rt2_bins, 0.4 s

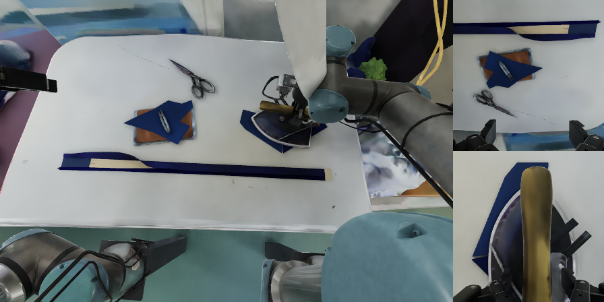R 526 -230 93, 0 -1 -100, 98 -18 0, 65. L 381 357 418, 47 -2 -88, 2 100 -2, 88. Camera 158 -28 746, 32 3 -95, 6 -100 -2

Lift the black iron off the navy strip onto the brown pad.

0 128 128 129 128 127 128 251 128 128 128 128 128 128 0
